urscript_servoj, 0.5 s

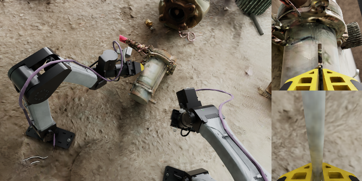R joints 29 78 50 -54 5 28, 215 -204 71, 15 -1 -99, 3 -100 2, 8. L joints -27 110 46 48 27 -60, 398 26 110, 57 -79 -24, -19 -41 89, 5. Camera 0 -13 747, 40 4 -91, 30 -95 9
servoj([0.5134, 1.3634, 0.8655, -0.9473, 0.0861, 0.4805]) # right
rq_move(234) # right
servoj([-0.4646, 1.9154, 0.7979, 0.8426, 0.4633, -1.0430]) # left
rq_move(242) # left

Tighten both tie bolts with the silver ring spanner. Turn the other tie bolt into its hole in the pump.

servoj([0.9101, 1.2075, 0.7635, -0.7392, 0.5062, 0.9653]) # right
rq_move(255) # right
servoj([-0.4090, 2.0527, 0.9401, 0.8939, 0.6111, -1.1471]) # left
rq_move(253) # left
